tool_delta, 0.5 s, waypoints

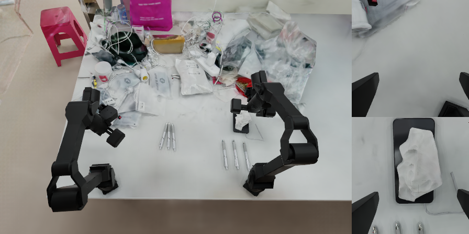R 343 802 497, 2 98 21, 99 1 -12, 86. L -264 766 372, 11 98 16, 81 1 -58, 86. Camera 913, 1 86 51, 100 -1 0

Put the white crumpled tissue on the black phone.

R501499487500500500501 L500500500500500500500
